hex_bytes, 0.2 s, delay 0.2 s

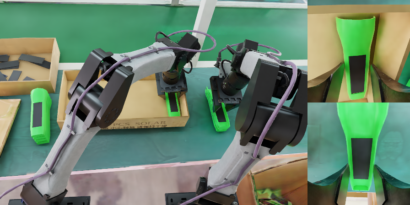R 292 660 447, -3 97 24, 100 1 10, 41. L 125 673 500, 12 93 34, 98 -16 9, 46. Camera 718, 8 82 57, 100 -9 0

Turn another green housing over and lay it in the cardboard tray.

A216216A58EFAE86E3AC47A16275E06D851C719794
